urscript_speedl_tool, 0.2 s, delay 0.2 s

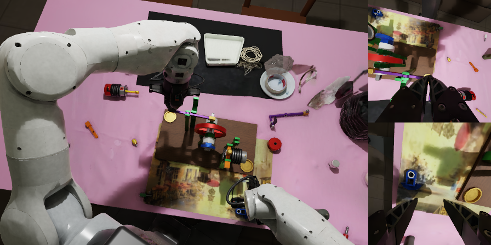R 246 909 33, 13 99 8, -10 -6 99, 56. L -39 744 306, -15 96 -25, -99 -15 3, 0. Camera 960, 0 95 33, 100 0 0

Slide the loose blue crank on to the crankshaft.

speedl(in_tool([0.000, 0.000, 0.002, -0.01, 0.03, -0.02]), a=5) # right
rq_move(78) # right
speedl(in_tool([0.000, 0.000, 0.000, 0.00, 0.00, 0.00]), a=5) # left
rq_move(255) # left
